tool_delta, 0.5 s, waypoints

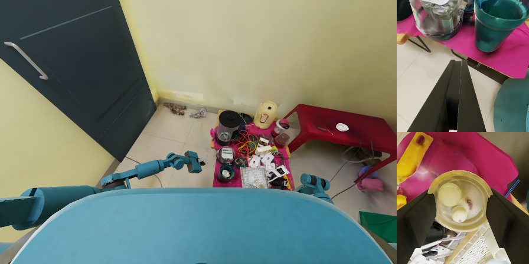R 606 985 182, -5 100 -2, -86 -5 -51, 45. L 34 918 394, 64 74 19, 27 1 -96, 0. Base. Camera 1095, 0 80 60, 100 0 0

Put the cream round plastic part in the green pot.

R307617434493499480493 L500500500500500500500 B500500501
